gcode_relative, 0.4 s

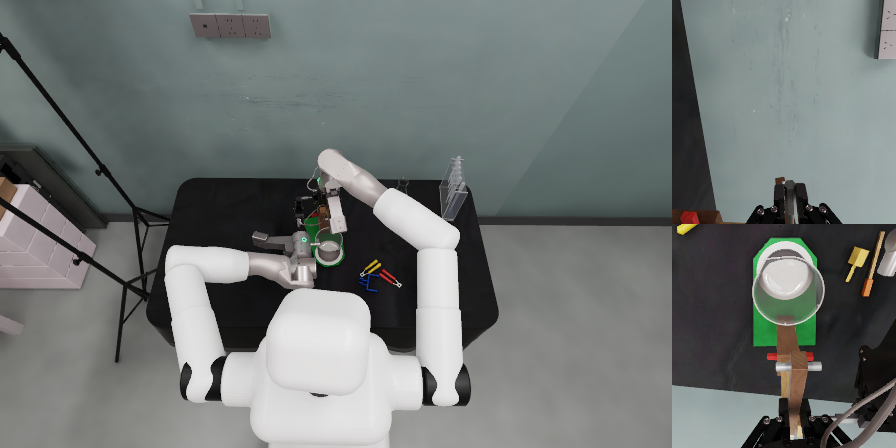R 561 14 238, 25 7 -97, -22 98 2, 10. L 580 103 220, 99 11 -8, 8 1 100, 10. Camera -128 -15 1243, 52 0 -85, 2 -100 2

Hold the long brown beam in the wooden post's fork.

T1 G91 G1 X1.0 Y0.0 Z2.0 A-0.3 B2.7 C0.2 S0.0
T2 G91 G1 X-1.4 Y0.4 Z1.5 A-0.9 B3.1 C0.4 S0.0
